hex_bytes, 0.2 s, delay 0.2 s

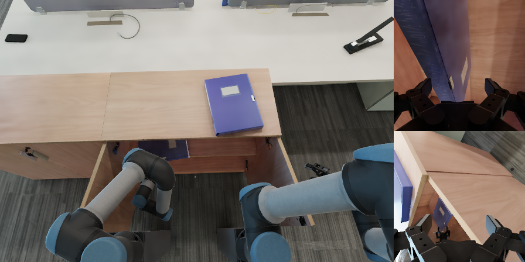R 502 1005 231, -50 68 53, 47 73 -49, 85. L -244 1380 391, 30 27 91, 9 -96 26, 85. Camera 1442, 0 92 40, 100 1 0

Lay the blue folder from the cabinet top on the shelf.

80080080080080080000B81E83B88680F84A7E9004
